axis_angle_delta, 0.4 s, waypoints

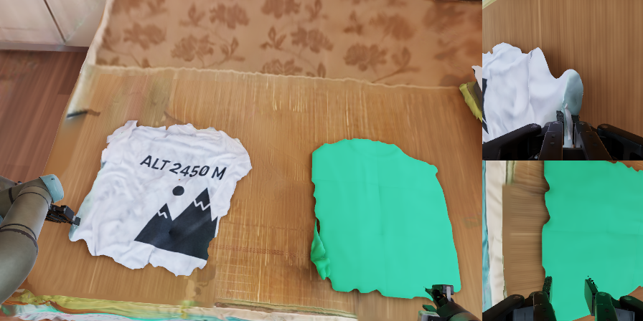R 387 -448 156, 54 0 -84, 84 0 54, 40. L 568 577 52, -2 -61 -79, 5 79 -61, 9. Camera 130 26 1257, 50 4 -86, 8 -100 0

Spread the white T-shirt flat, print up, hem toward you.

right position: 0.1 -0.1 0.6; rotation: 0.05 1.00 -0.01 0.6; gripper: 4.0
left position: 0.2 0.0 0.1; rotation: 0.24 -0.62 0.75 0.1; gripper: 0.0
